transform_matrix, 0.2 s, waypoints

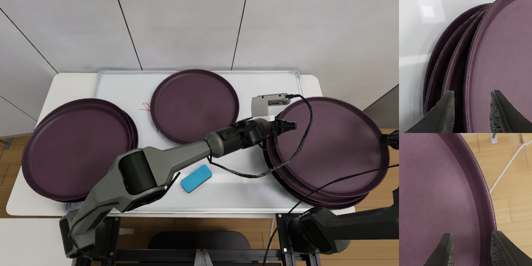R 243 -582 166, 43 1 -90, -12 -99 -7, 26. L 306 -241 151, 43 -57 -70, -23 -82 53, 24. Camera -1 -2 761, 42 -1 -91, -2 -100 0
right matrix: 0.897 -0.116 0.427 0.243 -0.135 -0.991 0.013 -0.582 0.421 -0.070 -0.904 0.166; gripper: 0.026
left matrix: 0.873 -0.227 0.432 0.306 0.069 -0.819 -0.569 -0.241 0.483 0.526 -0.700 0.151; gripper: 0.024

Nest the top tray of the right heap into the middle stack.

right matrix: 0.894 -0.111 0.435 0.237 -0.134 -0.991 0.022 -0.597 0.428 -0.077 -0.900 0.158; gripper: 0.027
left matrix: 0.868 -0.227 0.442 0.303 0.078 -0.816 -0.572 -0.252 0.491 0.531 -0.691 0.142; gripper: 0.023
